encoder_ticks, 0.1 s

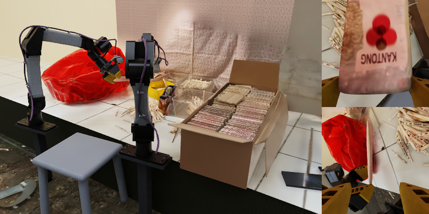R joints 25 72 63 -30 -21 75, 309 -90 256, 50 62 -60, -39 -45 -80, 61. L joints -27 94 79 -43 31 -8, 320 41 204, 16 -67 -73, -51 -69 52, 85. Camera -809 -776 614, 83 41 -38, 45 -90 0
2333,2873,2765,1704,1812,2901,61,1743,3122,2944,1554,2406,1952,85

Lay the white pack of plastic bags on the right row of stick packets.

2337,2860,2762,1728,1812,2909,60,1735,3096,2948,1549,2429,1947,44
